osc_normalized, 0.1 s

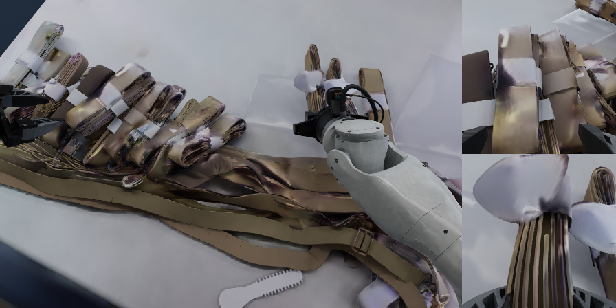R 584 -165 70, 64 17 -75, 26 -96 0, 27. L 453 345 201, 46 -64 -62, -67 -70 22, 60. Camera 154 -36 924, 35 5 -94, 14 -99 0

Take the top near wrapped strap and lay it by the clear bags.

[0.003, 0.001, -0.026, 0.000, 0.000, 0.000, 1.00, -0.007, 0.010, -0.017, -0.011, 0.008, 0.010, -0.52]
